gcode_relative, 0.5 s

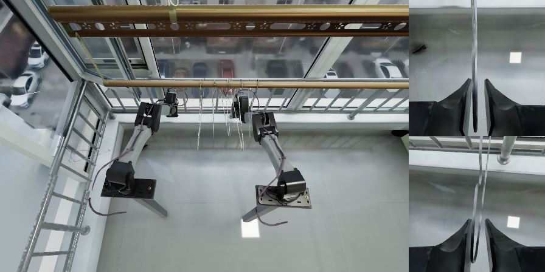R 603 -163 -308, 71 23 -67, 20 -97 -13, 17. L 575 245 -320, 58 4 -81, 5 -100 -1, 17. Camera -184 -8 857, 46 3 -89, 6 -100 0

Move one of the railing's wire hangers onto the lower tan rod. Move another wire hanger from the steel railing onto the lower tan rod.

T1 G91 G1 X-0.5 Y0.5 Z0.5 A0.3 B0.1 C0.0 S0.0
T2 G91 G1 X-0.3 Y-0.3 Z0.1 A-0.1 B0.1 C0.1 S0.0
